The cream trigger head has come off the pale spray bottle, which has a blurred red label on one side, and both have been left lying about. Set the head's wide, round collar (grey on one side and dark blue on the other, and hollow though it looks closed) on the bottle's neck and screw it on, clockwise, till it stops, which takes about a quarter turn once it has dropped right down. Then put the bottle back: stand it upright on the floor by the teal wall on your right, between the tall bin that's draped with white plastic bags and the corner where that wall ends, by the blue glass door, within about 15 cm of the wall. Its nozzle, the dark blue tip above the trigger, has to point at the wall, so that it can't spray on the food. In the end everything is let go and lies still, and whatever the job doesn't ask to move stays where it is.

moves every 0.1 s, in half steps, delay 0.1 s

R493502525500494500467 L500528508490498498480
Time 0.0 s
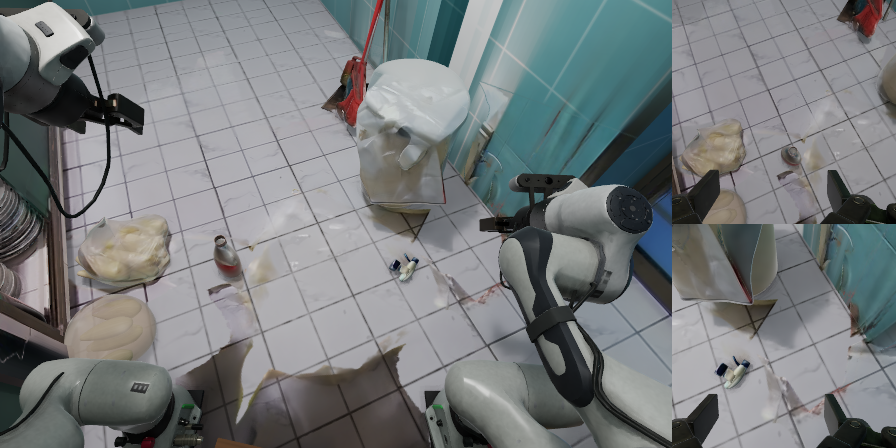C556 R600683370497588548600503500088e585635219 L412610369501588548600498500088e395619239

R487504550502488500467 L503558517482494496480
R480504575502484500468 L503582525475492495481
R480502565500486502484 L503566523479492493500
R474504572499482504500 L505568524479492493500
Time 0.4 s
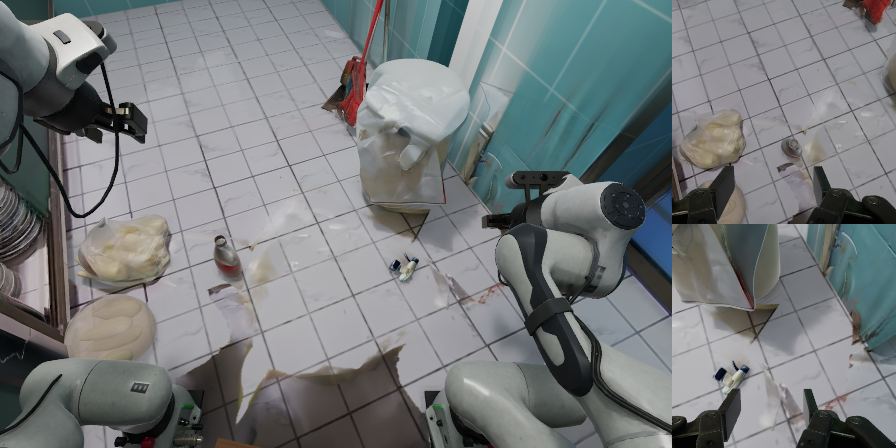C556 R599685375497587549600501504055e586632223 L411618371501591541600498502068e395618242

R471504578501478504500 L507568524477492491500
R468506585503476505500 L507578524473490490500
R472504566501482504500 L506558518479492492500
R468512563501480504500 L506562522479492492500
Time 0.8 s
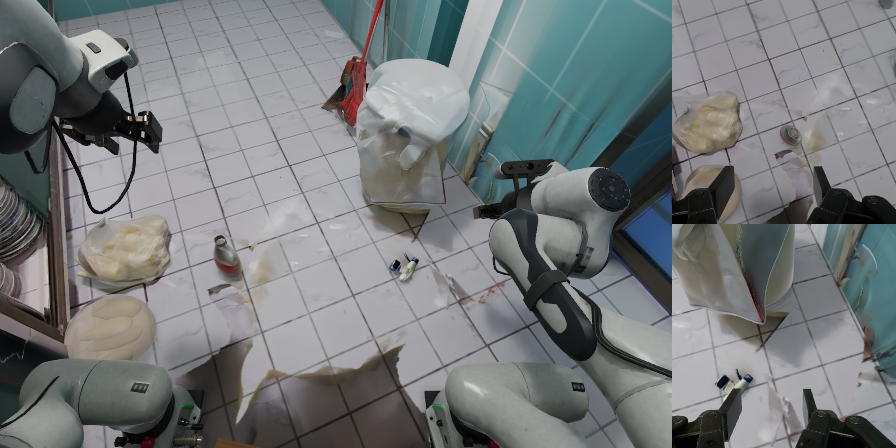C556 R596687384493587548599501513055e591624232 L412629375501595531600497506068e395615247

R464518564501476504500 L506564522480492490500
R457526569503472505500 L505576524476490489500
R466518554503478505500 L504556517482492490500
R463528547503478505500 L505560524479492492500
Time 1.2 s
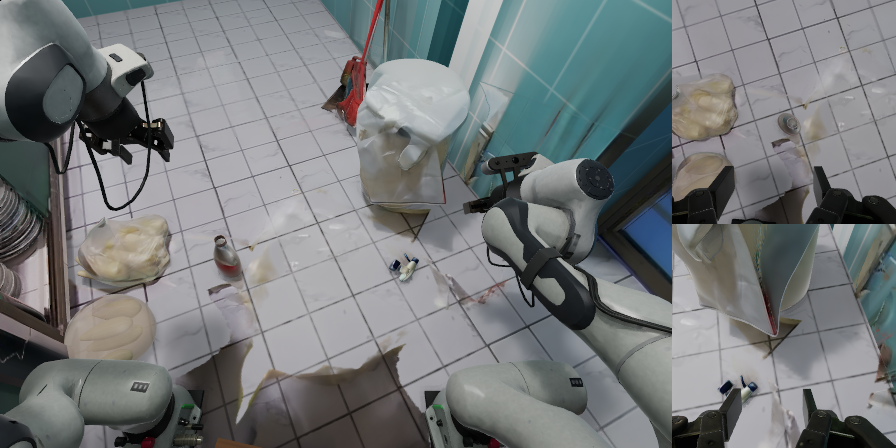C556 R592692391487587548597501524055e596618241 L412640379502598521599496510068e396612253

R461536541503476505500 L505564526479492492500
R455544539505472505500 L506574530476490489500
R465532531503478505500 L505556524482492490500
R462542523503478505500 L505558526480490490500
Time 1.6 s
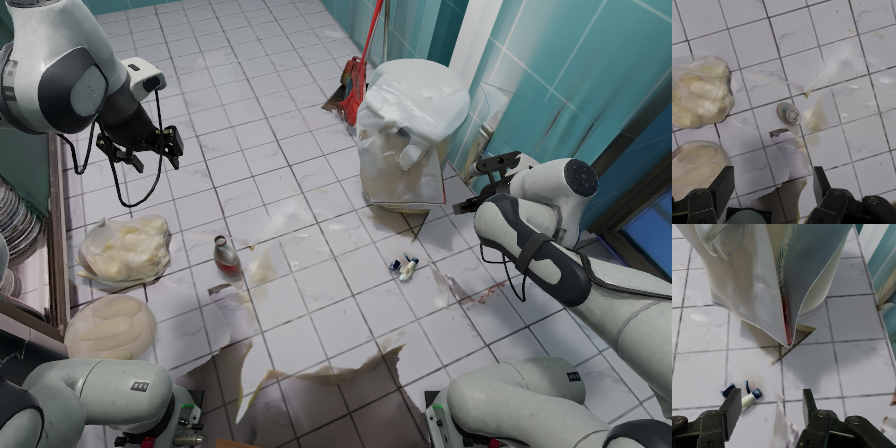C556 R587698396481587546594502535055e600614250 L412650383503599510599496513068e396610260

R462550516503476505500 L506562528480490490500
R454558513505474505500 L507570532478488489500
R463546509505480505500 L507550526482492490500
R463550502505480503500 L508556530482492490500
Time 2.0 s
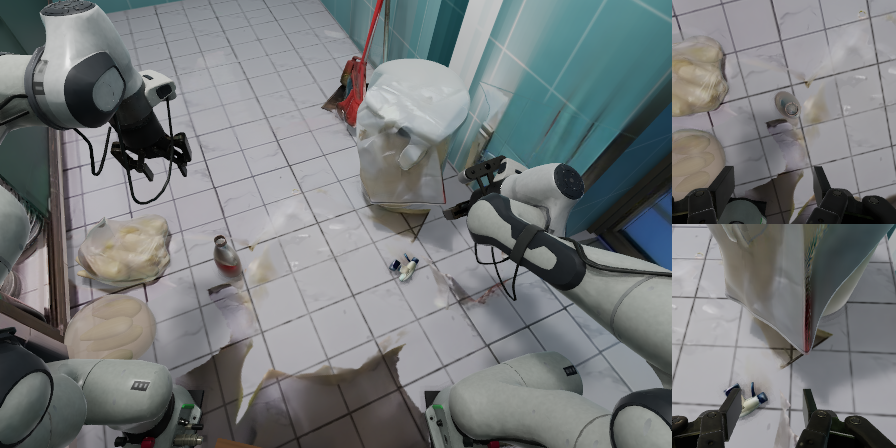C556 R582706398475586544589502546055e603612257 L412661386505600500598495517068e397608269

R464554496505480503500 L507558534480490490500
R459562493505476503500 L508566540478488489500
R466548495503482505500 L509546537483490492500
R467550493503482505500 L508550539481490492500
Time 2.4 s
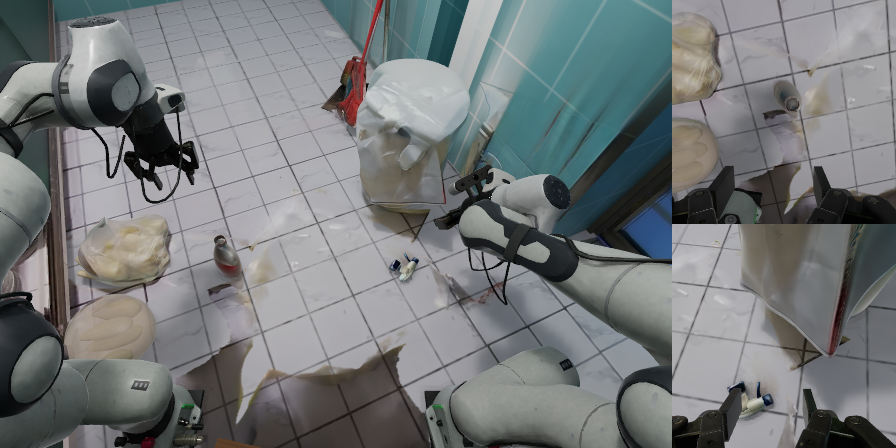C556 R578715397470586542583502555055e607612263 L412672389508599489598495521068e397607278

R467554491505482503500 L510552541480490490500
R464564488505478503500 L511562543476488489500
R470550489503484503500 L509544535482490490500
R470552487503484503500 L509550535479490492500
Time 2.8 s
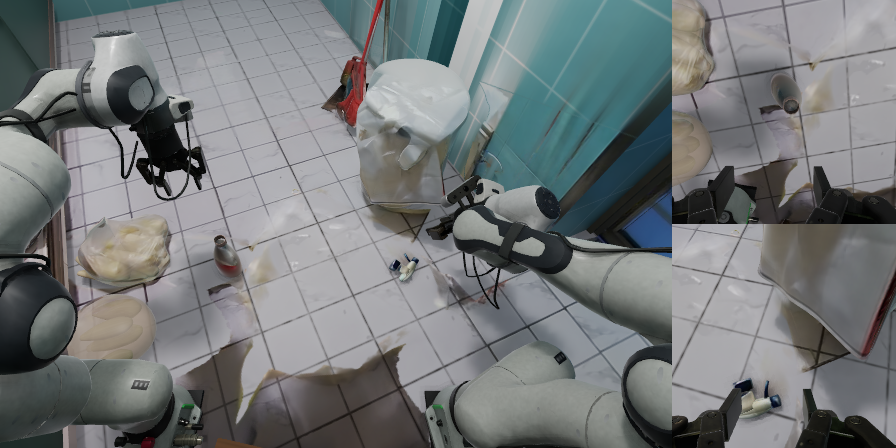C556 R574723395465585539577502563055e610611269 L413683393510597479597495525068e397607289

R468554487503482503500 L509552535477488491500
R465564482505478503500 L511562535473488490500
R472550488504484501500 L508542528477490491500
R472554486504484501500 L508550528475490491500
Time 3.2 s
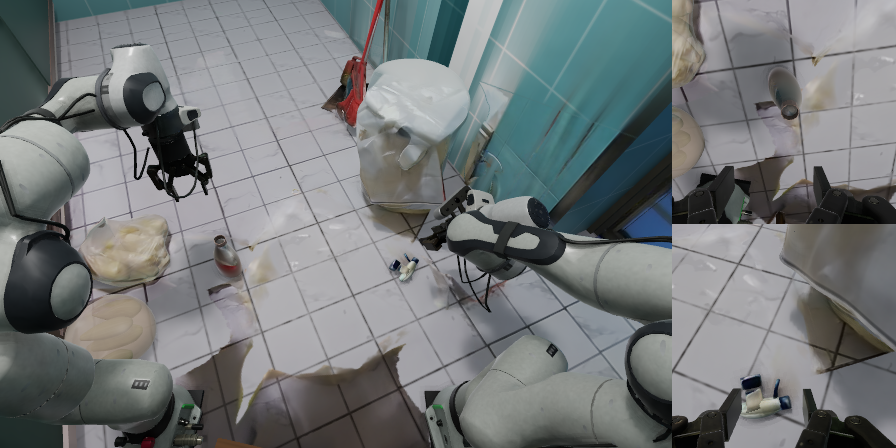C556 R570732392461585536571502571055e613612276 L413694396513594469596496529068e396609300

R472558486504482501500 L510554529473488490500
R469568483506478501500 L512564529470486489500
R465578480506476501500 L513574527466486489500
R463580480503474503500 L513578525464486488500
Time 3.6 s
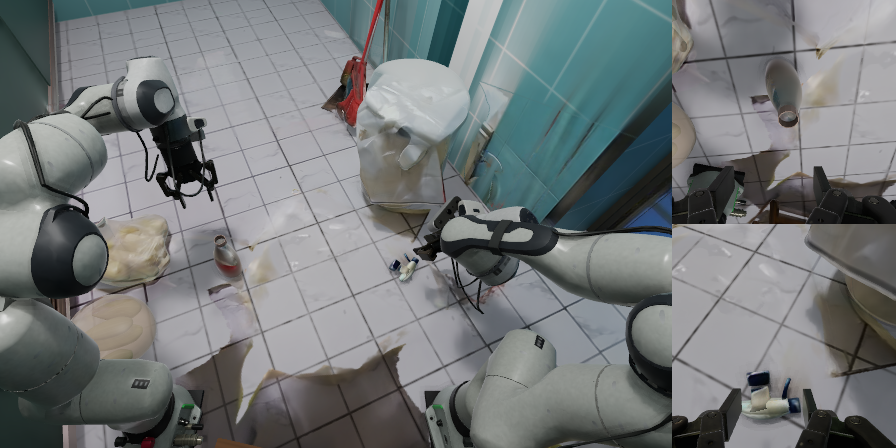C556 R567741390457584533563501578055e617613285 L414704399518589458594497534068e396613313

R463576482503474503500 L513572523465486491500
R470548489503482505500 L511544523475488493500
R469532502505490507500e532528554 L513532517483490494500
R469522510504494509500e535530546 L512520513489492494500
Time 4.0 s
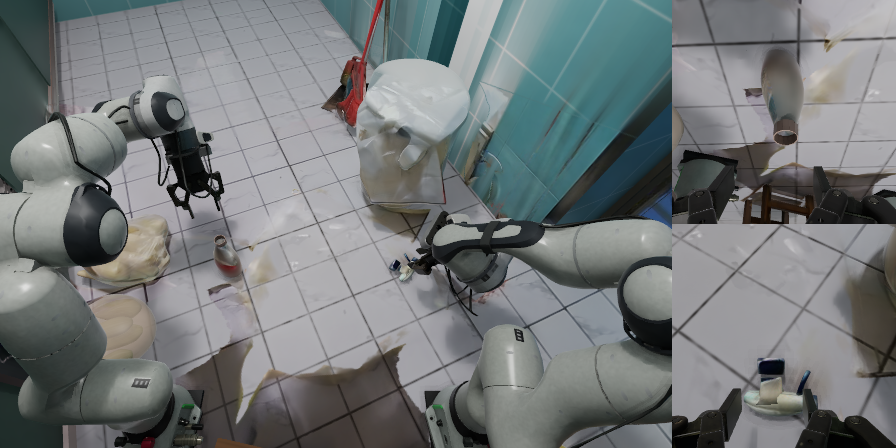C556 R564754386456585528553500585055e621616297 L415718400522581446592500538068e395620326

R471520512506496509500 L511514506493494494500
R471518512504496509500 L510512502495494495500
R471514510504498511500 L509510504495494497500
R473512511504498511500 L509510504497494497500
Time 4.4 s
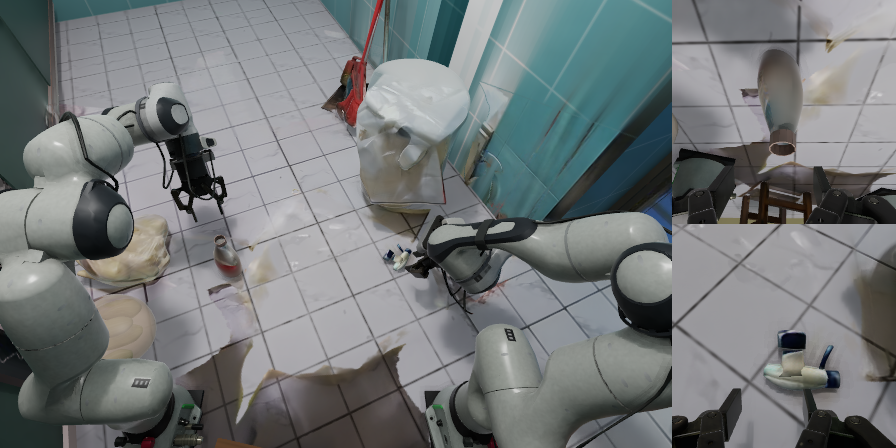C556 R563758385455585527551500586055e623618303 L416722400524579443592501539068e395623330

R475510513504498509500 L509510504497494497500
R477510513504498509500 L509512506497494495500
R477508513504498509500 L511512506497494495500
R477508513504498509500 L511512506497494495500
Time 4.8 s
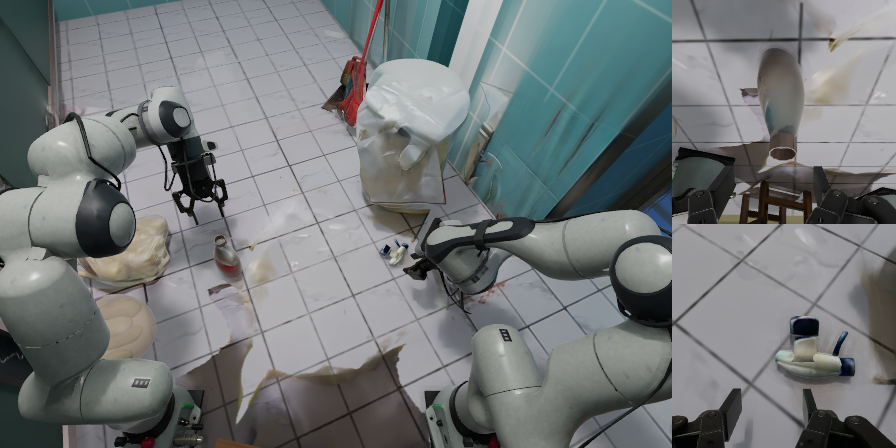C556 R562761385454585526550500587055e624620306 L416725399524577441592501539068e395624332

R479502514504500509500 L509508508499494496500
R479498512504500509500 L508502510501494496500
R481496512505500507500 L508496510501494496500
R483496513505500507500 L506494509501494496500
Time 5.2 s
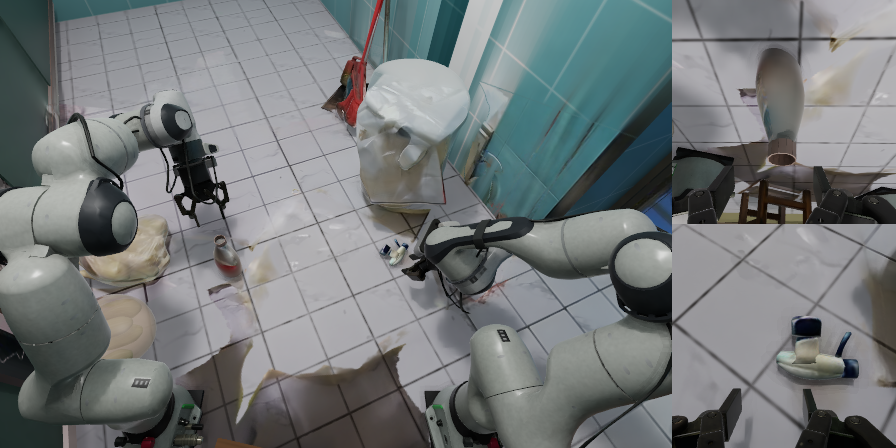C556 R561762385454585526549500587055e626622308 L416727399525576440592501540068e395625333

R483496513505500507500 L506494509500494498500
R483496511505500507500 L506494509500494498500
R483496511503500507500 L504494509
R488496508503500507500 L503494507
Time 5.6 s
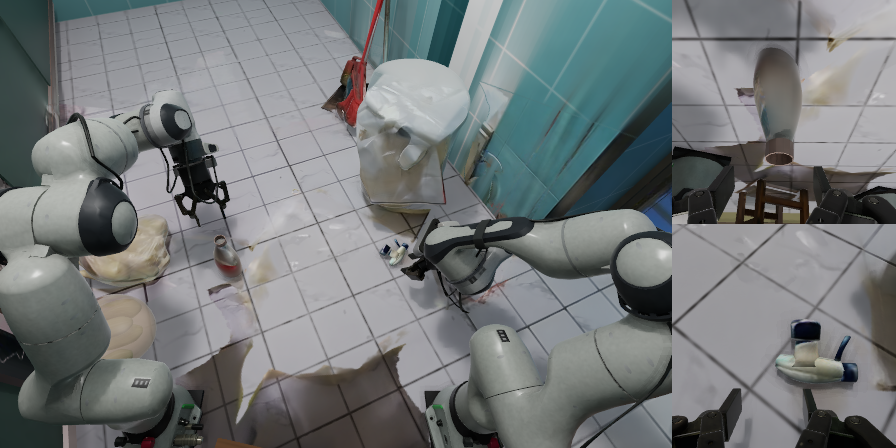C556 R560762386453584527549500587055e627623308 L417726399526576441591501541068e395625333

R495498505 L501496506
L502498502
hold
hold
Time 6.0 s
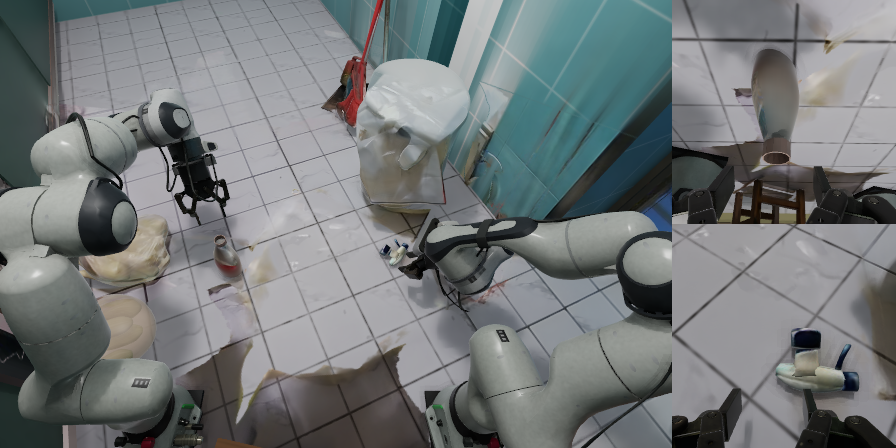C556 R558762387450582528549500587055e630625309 L417726400527577442591500542068e395625333

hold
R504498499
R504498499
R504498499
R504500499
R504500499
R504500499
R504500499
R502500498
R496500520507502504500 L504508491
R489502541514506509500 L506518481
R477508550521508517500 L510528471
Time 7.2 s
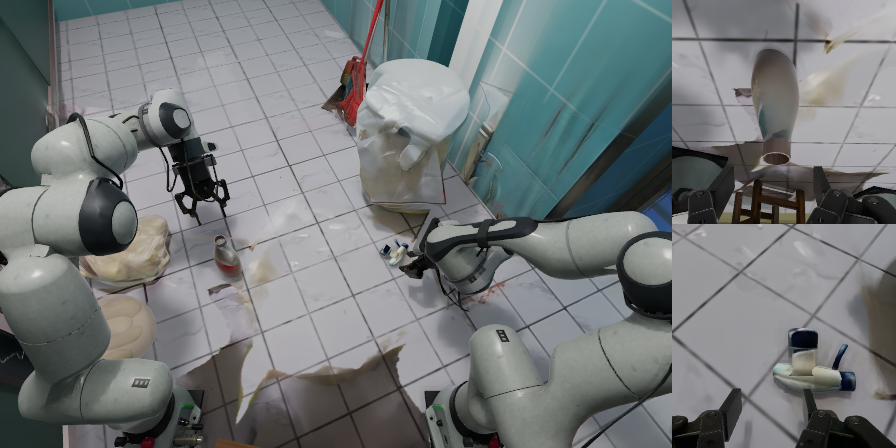C556 R559762388451582530550498587055e631626310 L417726400527576441591501542068e395625333

R462516555523508525500 L514536464
R446526550524506532500 L514542462
R439532548523506536500 L515542460
R431542547518504530500 L513536460
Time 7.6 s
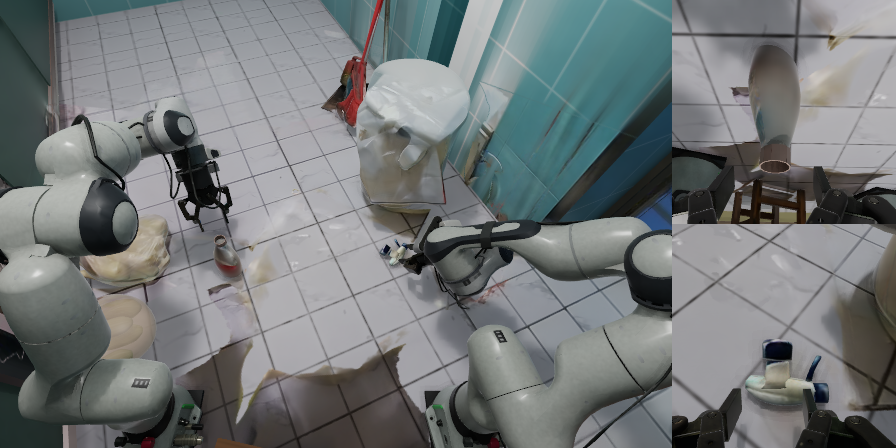C556 R559762395450577540553490584055e640637314 L419731397527575440591501542068e395625333

R429548544511502525500 L512530464
R432548541506502518500 L509522467
R446536532504500511500 L506512473506502499500
R453530527503500507500 L503508474506502499500
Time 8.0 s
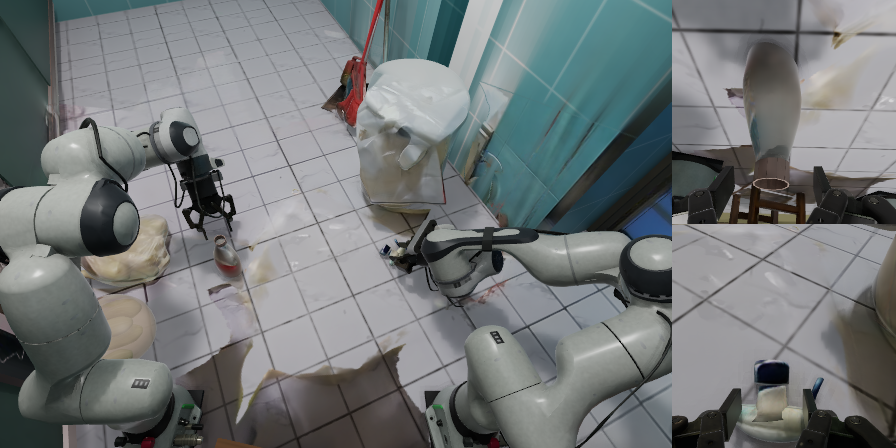C556 R553768401444569545556491583055e650655321 L420736394527575439591502542068e396625333

R461526520 L503506476506502499500
R466526515 L503506476506502499500
R469526512 L503506476506502499500
R469526510 L503506476506502499500
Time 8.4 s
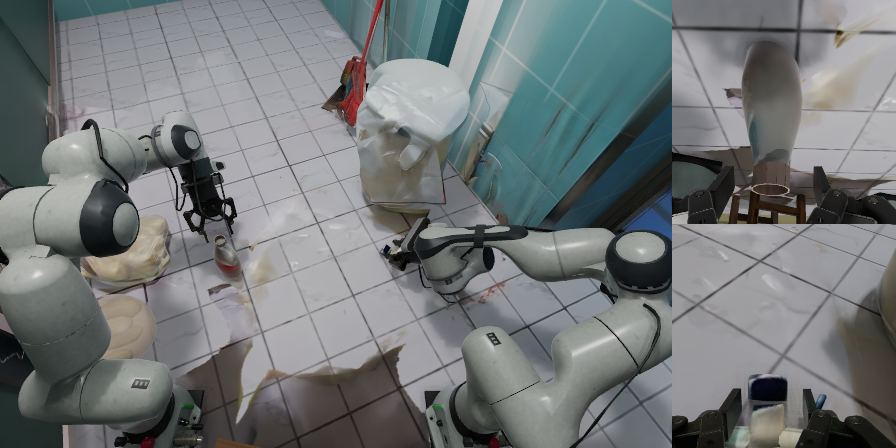C556 R549770404444569546556491583055e649660327 L421738393527575439590502543068e396625332

R469526510 L503504478506502499500
R469526510 L505504478506502499500
R467528509e494542529 L505504478506502499500
R470524506e495538523 L502502480506502499500
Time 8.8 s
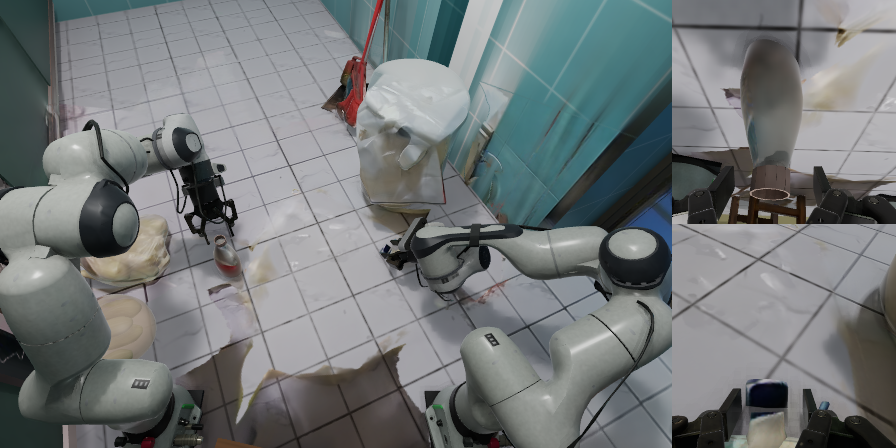C556 R548772405444569546556491583055e647662329 L421739392527575439590502543068e396625332

R475520503 L502500482506502499500
R477514501499502506500 L499498484506502499500
R479510502499502506500 L499498484506502499500
R480510500499502506500 L499496484506502499500
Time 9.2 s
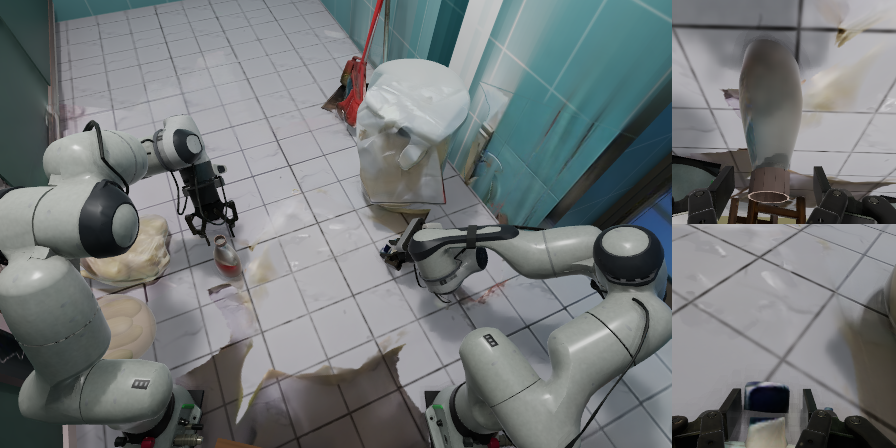C556 R547774406444569546555490583055e647663331 L422739391527575440590502543068e396624331

R480510498499502506500 L499498485
R480510498 L500500490
R486508499 L499502496
R491504502
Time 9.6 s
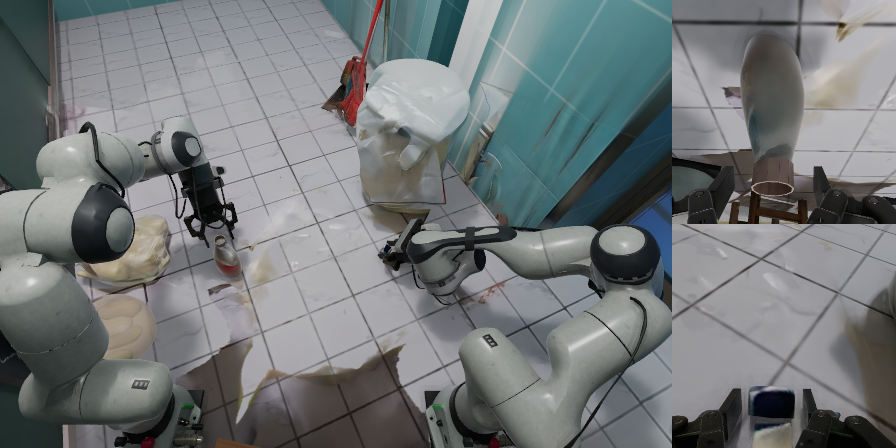C556 R545775406443568545555491583055e646664332 L422738389526577442591501542068e396622328

L499504504
L499504506
R504498501 L499504506
R504498499 L499504506
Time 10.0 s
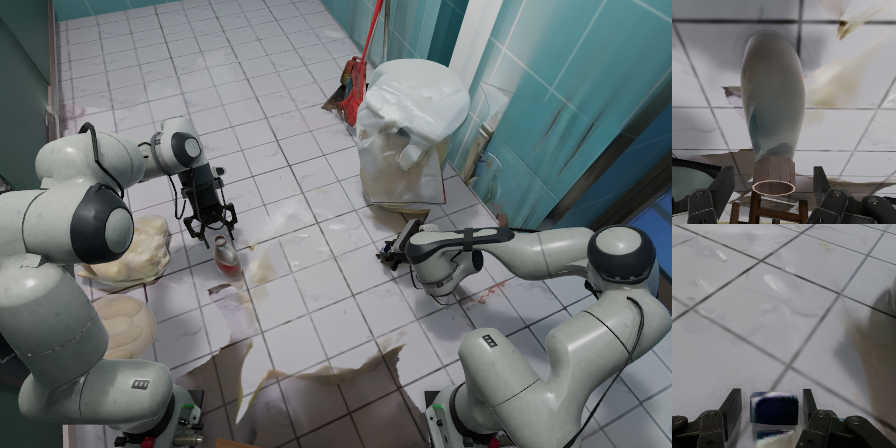C556 R544775406442568546556492582055e647667333 L422738389526577442591500542068e396621328

R503498497 L499504506
R503498497 L501502506
R503498497 L501502504
R503498497 L501502504
R503498497 L501502506
R503498497 L501500506
R503498497 L501500506
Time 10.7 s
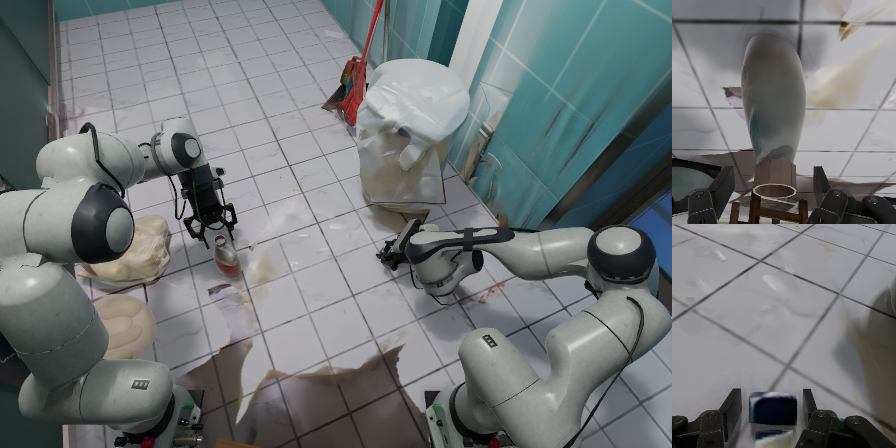C556 R544775406442568546556492582055e647667333 L421739389527577442591501542068e396622328

R503498497
R503498497
R503498497
R503498497 L498496498
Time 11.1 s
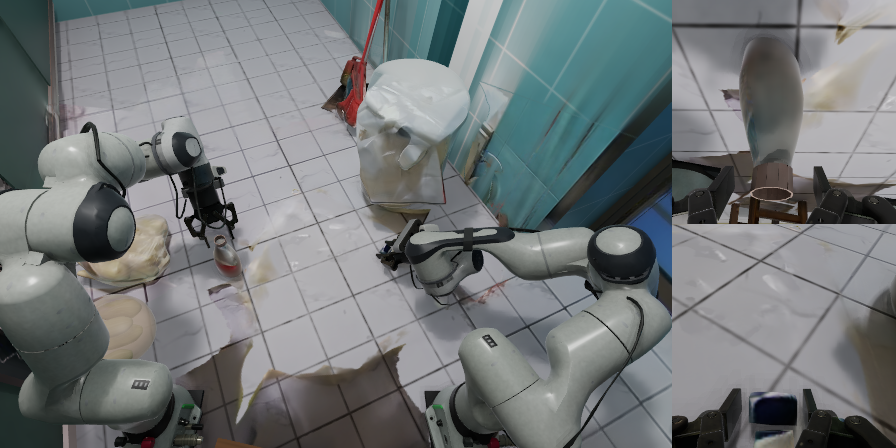C556 R544775407442568546556492582055e647667333 L422739390527577442591500542068e396622329

R503498497 L499496496
R503498497500498500460 L499496496498500500460
R503498497500498500460 L501496496498500500460
R501498496500498500460 L500498498498500500460
R499498494500498500462 L500498498500500500460
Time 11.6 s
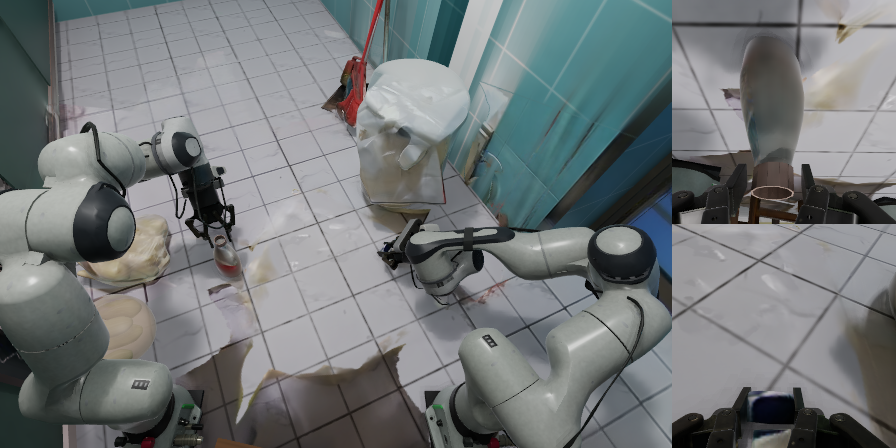C556 R544775407443568546556492582038e646666333 L422739389527577442591500542041e396622329

R499498494500498500462 L500500500500500500467
R499500496500498502462 L500500500500500500467
L500500500500500500467
hold
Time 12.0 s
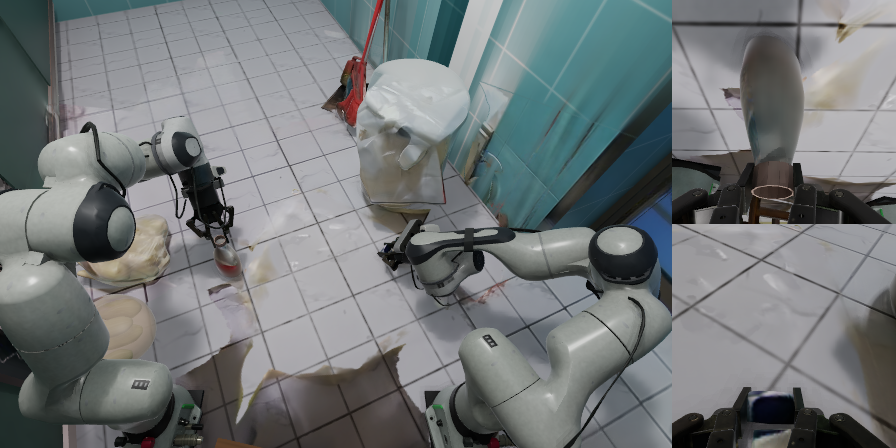C556 R544775406442568546556492583038e647666332 L422739389527577442591500542034e396622329

hold
hold
hold
R493484494 L500482500
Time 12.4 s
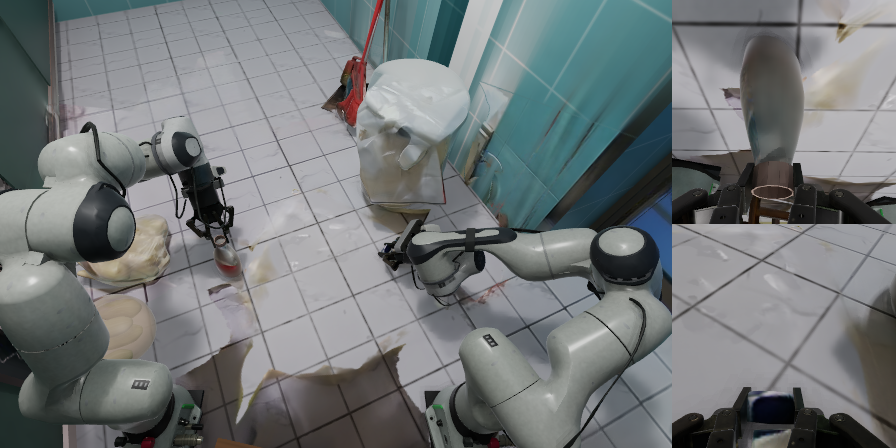C556 R545775406442567545555492583038e647665331 L422739389527577442591500542034e396622329

R491468486 L500462500
R485434464 L500432498
R483408445 L500404500
R492426449 L498414498
R504456462495506495490 L498436498
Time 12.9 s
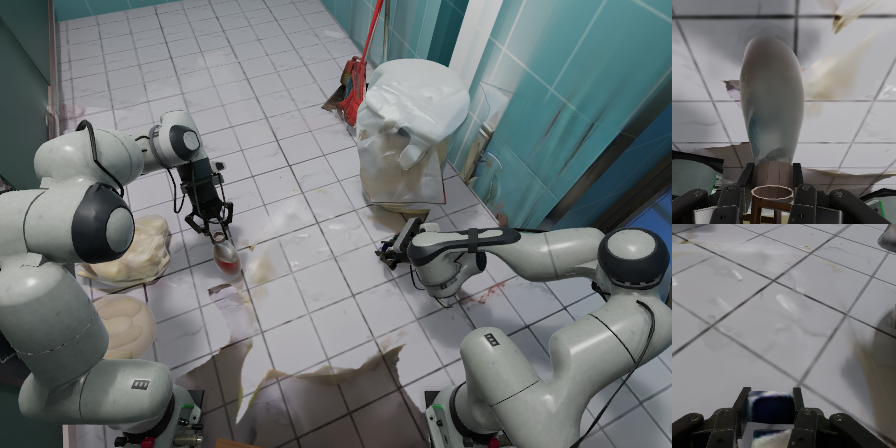C556 R540766402439565545553491584038e648662329 L422733390526576440591500541034e396621328

R511486478493508494490 L499462494
R511500494495508495490 L500480492
R506502501495508497490 L500488492
R505502505496510499490 L500490492
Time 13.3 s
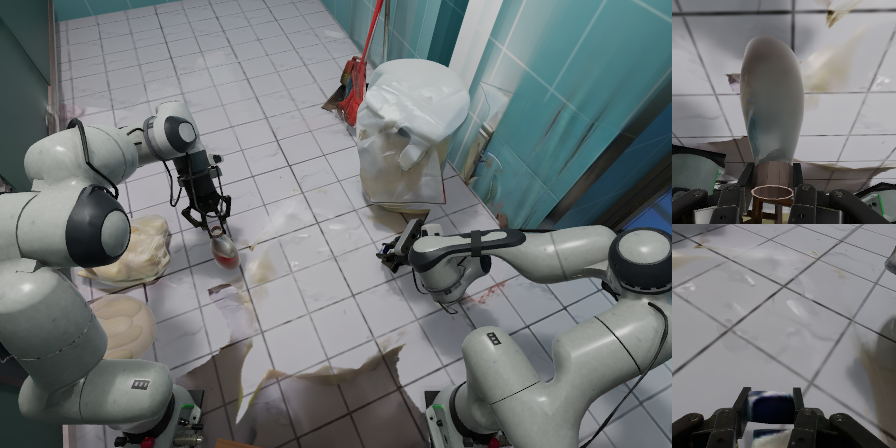C556 R541763398440566545553490584038e647655326 L422728390526577441592499540034e396620326

R501500504496508499490 L500490492
R497498503e490492508 L499490494
R493500503 L499490494
R496500501 L499494494
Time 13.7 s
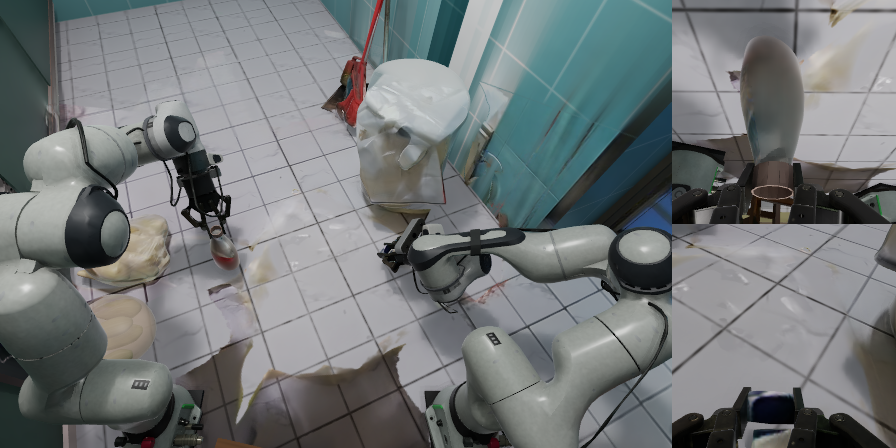C556 R542762398442567546556492583038e647655326 L422727390526576441591501542034e396620325

L499498494
L499502496
R503502503 L498504498
R503502503 L500504502
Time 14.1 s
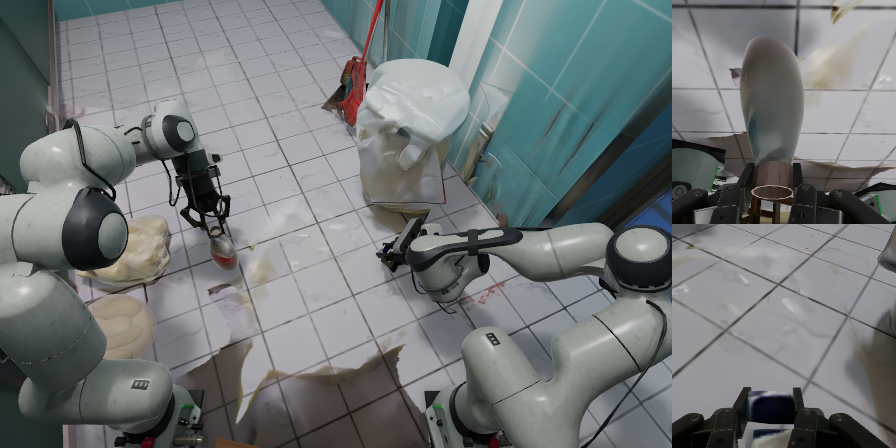C556 R541762398442567546556492582038e646655327 L422726389526577441591501542034e396619324

L499504504
L499502504
L501502504
L501502504
L501502504
hold
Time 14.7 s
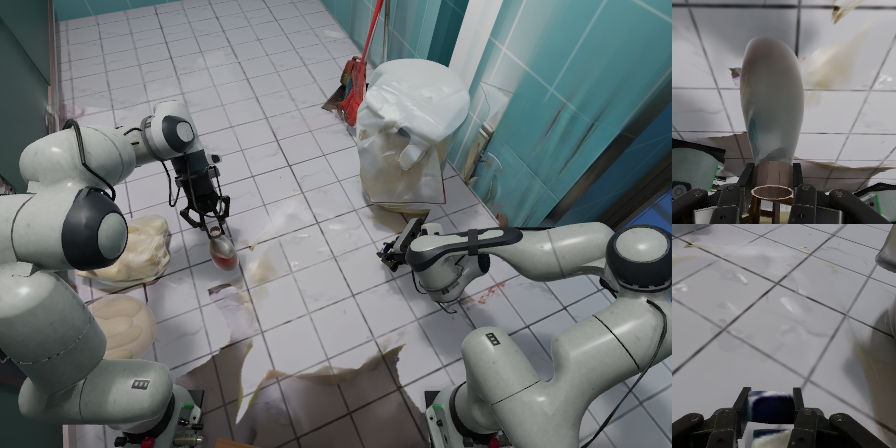C556 R542762399443568546556492582038e645654327 L421726389527577441591501542034e396619324

hold
hold
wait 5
R495472493489506502490 L506488499500496500490
R494444482478514506490 L513476497500492500490
